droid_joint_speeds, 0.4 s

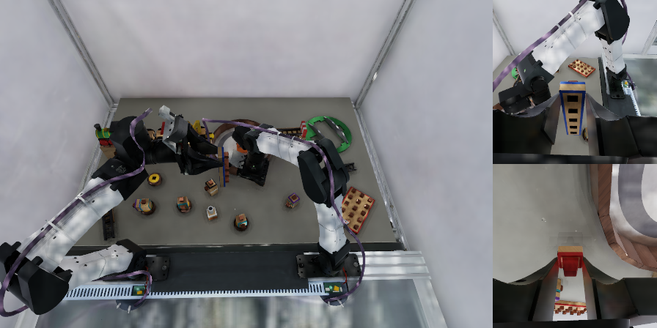R joints 36 116 87 -59 -1 -39, 302 -101 43, 1 6 -100, 97 -24 0, 31. L joints -30 59 54 5 57 0, 193 32 357, 5 -100 1, -100 -5 -1, 32. Camera -184 -23 902, 54 -2 -84, -2 -100 2

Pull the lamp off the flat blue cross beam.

[0.00, 0.01, 0.02, -0.01, -0.01, 0.00, 0.79, 0.00, 0.00, 0.00, 0.00, 0.00, 0.00, 1.00]
